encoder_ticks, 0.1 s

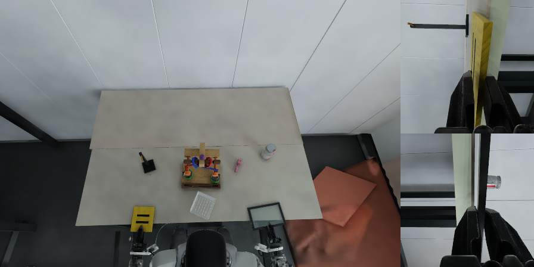R joints 25 -49 9 32 -60 -28 -71, 142 -313 4, 98 18 -1, 1 0 100, 5. L joints 41 29 13 15 70 -29 58, 113 291 5, 100 1 -2, -2 -1 -100, 5. Camera 78 22 1104, 44 1 -90, 3 -100 1
2330,1488,2153,2413,1361,1725,1242,5,2511,2374,2201,2215,2839,1716,2711,5

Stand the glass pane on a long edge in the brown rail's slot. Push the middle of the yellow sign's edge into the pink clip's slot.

2417,1452,2101,2283,1412,1739,1299,0,2561,2378,2226,2135,2805,1713,2671,0
